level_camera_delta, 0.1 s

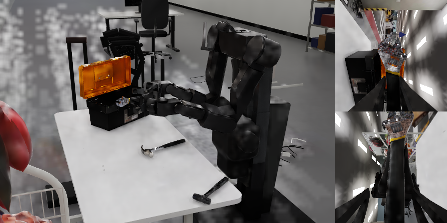R -99 581 1786, -27 -2 -96, -1 100 -2, 65. L -160 590 1761, -85 0 53, -1 -100 -1, 21. Camera 822, 0 34 94, 100 0 0

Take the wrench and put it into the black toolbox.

R501507502501501498501 L502500503499500500479
